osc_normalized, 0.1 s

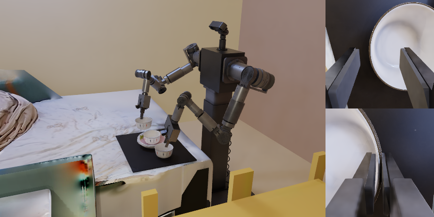R 534 -120 162, 24 21 -95, -1 -97 -22, 4. L 488 240 123, 22 -25 -94, -17 -96 21, 31. Camera 1038 1674 905, -32 -88 -34, -94 35 0

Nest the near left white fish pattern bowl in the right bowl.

[-0.067, 0.129, -0.001, -0.010, 0.006, -0.001, 1.00, 0.000, 0.000, 0.000, 0.000, 0.000, 0.000, 0.23]
